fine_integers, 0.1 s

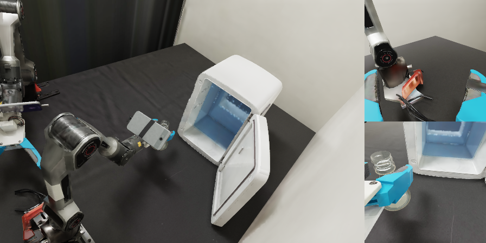R 442 -105 99, 87 39 -31, 41 -91 -1, 74. L -101 -151 140, -20 -96 -18, -97 23 -12, 133. Camera -32 -649 851, 52 51 -69, 82 -50 26
44228,-10495,9886,-23045,-4928,-16705,7396,-10056,-15084,13980,10930,-15353,10603,13320

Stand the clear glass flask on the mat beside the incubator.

44636,-10289,10159,-22927,-4901,-16840,6504,-10064,-15081,13984,10911,-15356,10600,13320
